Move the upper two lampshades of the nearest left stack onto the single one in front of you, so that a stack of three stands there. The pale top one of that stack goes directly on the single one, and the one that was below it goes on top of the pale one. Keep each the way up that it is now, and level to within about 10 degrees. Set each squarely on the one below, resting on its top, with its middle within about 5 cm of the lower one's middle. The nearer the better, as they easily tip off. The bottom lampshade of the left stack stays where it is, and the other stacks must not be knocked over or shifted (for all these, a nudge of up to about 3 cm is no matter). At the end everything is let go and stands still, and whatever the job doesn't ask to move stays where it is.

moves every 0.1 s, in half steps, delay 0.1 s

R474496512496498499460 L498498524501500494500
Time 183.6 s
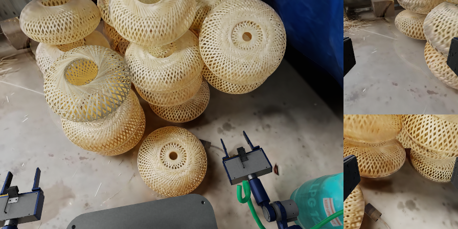C566 R578732328484536592592471527086e616717193 L383735291484538591599503517086e406718152

R445486523494496501460 L496498548500502486500
R436480527491494503460 L496494558503502480500
R434482527489494502460 L495494560504502476500
R434480529489494502472 L495496560502502476500
R462486518496496501492 L498496534500500488500
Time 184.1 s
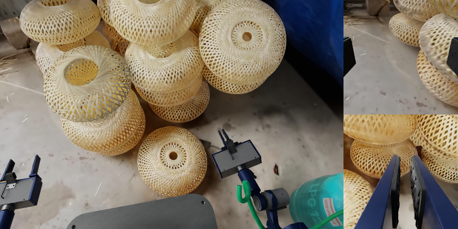C566 R565731333480545587591475534004e608725205 L382734304490538592598487516086e398723163

R462484518494494501500 L498496534503500484500
R443484522487492502500 L497498550503502474500
R447484523489494502500e440516573 L498496548502502478500e450502544
R449480525489494502500e440510575 L500496547504502476500
R439484526483492503500 L497496554505502470500
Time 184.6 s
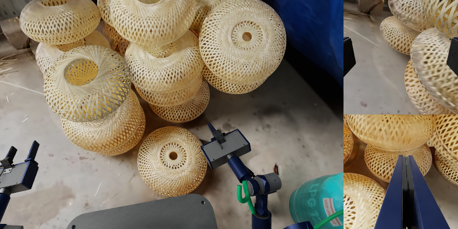C566 R551728338474555580589480542000e594729225 L380733317498537593593465515086e386725176

R454482520491492503500 L497494540504502478500
R456486519491492503500 L497496540502502478500
R441486524486492502500 L497496554503502470500
R458482519491494503500 L497496538503502480500
R460484517491494503500 L498496534502502478500
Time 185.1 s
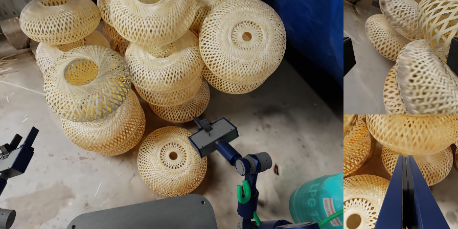C566 R539725344468562572586487549000e583728242 L379731329507533594583446513086e378724186

R443486524486492502500 L497496550504502468500
R460484517492496501500 L498498536503502480500
R458484517494496501500 L498498536502502480500
R443486522487492502500 L497498550502502468500
R460486517491494503500 L498498534502500478500
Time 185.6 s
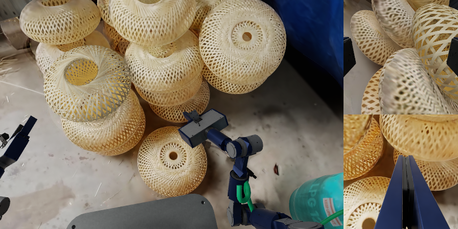C566 R527724348465570562583493555000e574723255 L377731340515528595569428510086e370721194

R458484517494496501500 L496496536503500480500
R443484522492494501500 L497498550503502472500
R454484518493496503500 L497496538502502478500
R458486519496498501500 L495492540503502480500
R443480524496496501500 L495496552503502472500
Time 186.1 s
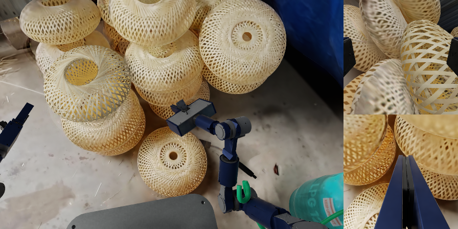C566 R514722353461575554581499559000e564715266 L377730352522520595550414507086e359712207

R452482520 L493500541502500478500
R451486524 L492496543502500480500
R441486532 L497500554502502476500
R440484532 L492496555504502478500
R443486533 L494492556505500485500
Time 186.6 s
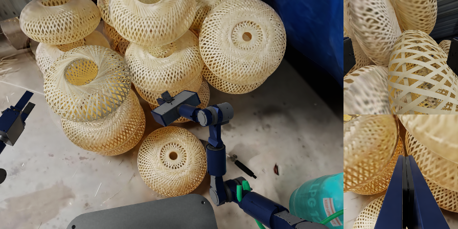C566 R500719360460575552580501560000e556707272 L374728366526511596528404504086e347695224

R447488533 L504492556504500489500
R452488528 L508504546500502490500
R461490524 L506502538501502492500
R477492514 L502502521e521512518
R481492513 L505504515e521518510
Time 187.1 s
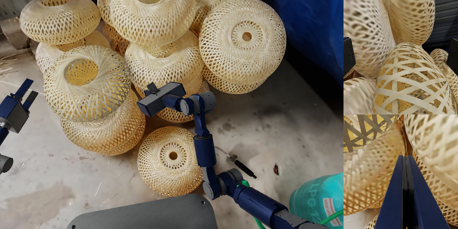C566 R489718367460575552580501560000e550700275 L375727377528507596520402502086e351690238

R481494515 L503508517
R482494511 L503508515
R486494510 L506504511
R488492510 L505506509
R490492508 L501506508e513512504
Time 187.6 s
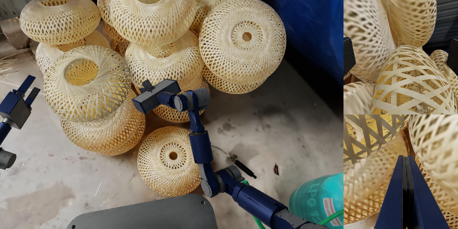C566 R485718369460575552580500560000e548697277 L376728381527508596520402502086e355692241

R491494506 L501506506e514514502
R491494506 L503508505
R491494506 L503508505
R493494507 L501506504
R497494504 L500504502
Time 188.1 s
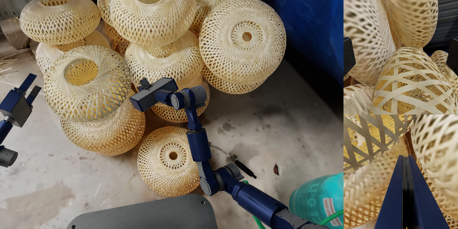C566 R483718371460575552580500560000e547696278 L377729383527508596520402502086e358693242

R500494502 L500506498
R500494502 L500506498
R498494502 L500506498
R498496502 L500504498
L500504498
L498506498
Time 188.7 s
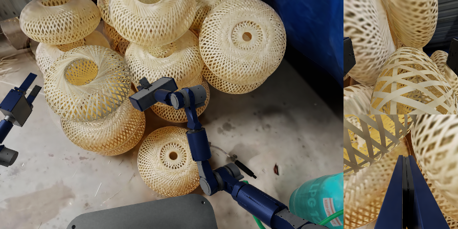C566 R482717371460575553580500560000e547695278 L377729383528508596520402502086e358693243

L498506498
L500506498
L500506498
L500506498
L500506498
L498504498
L498504498
L500506498
L500506498
L500506498
L501506496
L498504498
L500506498
L500504498
L498506498
L500506498
L500506498
L500504498
L500504498
R495512505500500500508 L514508502
R490526510 L529508509498500498500
R481532513 L541506509
R475530514 L543506508
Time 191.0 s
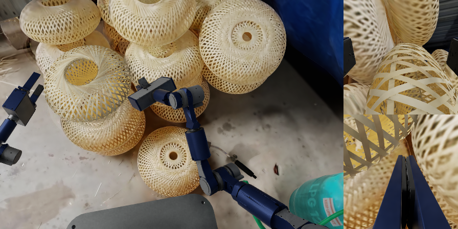C566 R480722373460575553580500560000e546695278 L382729385528508596520402502086e360694244

R474522510 L538506503
R474510508 L529506499
R479504504 L523504498
R484502501 L517504495
R486502502 L515504495e510520488
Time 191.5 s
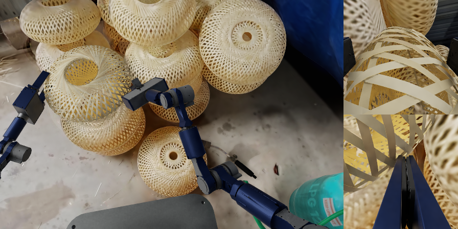C566 R474725375460575553580500560000e544692278 L389728386528507596520402502086e364698243

R486500502 L515506497
R494500501 L509508497498500500495
L503506496498500500495
L502506498498500500495
L500506498498500500495
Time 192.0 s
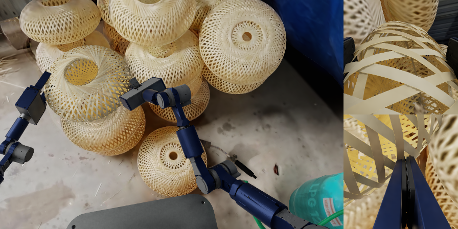C566 R473725375460575553580500560000e543691279 L390728386527508596520402503080e365701242

L500504498498500498495
L502504498498500498495
L503504496500500500495
L503506496500500500495
L502506498498500500495
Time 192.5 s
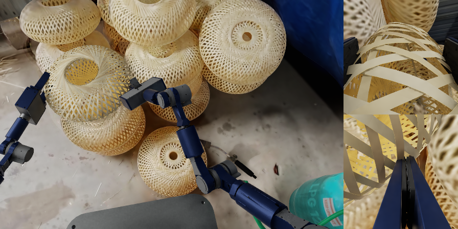C566 R473725375460575553580500560000e543691279 L390728386527508596520402503075e365701242

L502504498498500500495
L502504498500502500495
L502506498500502500508
L500504498
R494496499 L505500497
